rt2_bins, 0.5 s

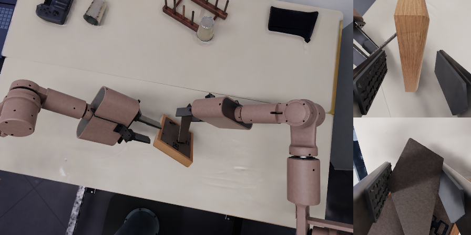R 553 -131 130, -3 72 -70, -3 -70 -72, 44. L 477 -46 170, -3 -76 -64, -75 44 -49, 50. Camera 410 -137 895, 17 4 -99, 20 -98 -1

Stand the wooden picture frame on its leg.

0 128 128 128 128 128 128 255 127 120 120 128 130 126 104
